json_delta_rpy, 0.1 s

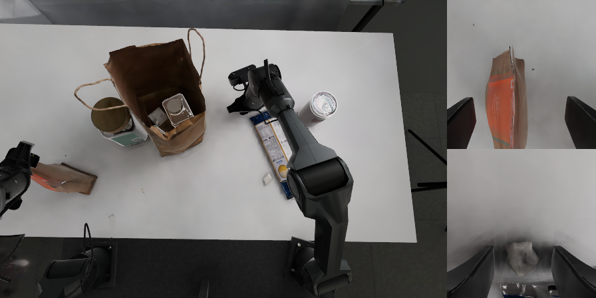R 456 -139 12, 3 1 -100, 40 -92 0, 47. L 228 393 199, 28 37 -89, 92 -38 13, 69. Camera 194 -42 747, 17 -2 -99, 1 -100 2

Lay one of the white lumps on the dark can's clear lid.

{"right": {"position": {"x": -0.3, "y": 0.2, "z": -0.6}, "grip": 0.42}, "left": {"grip": 0.70}}
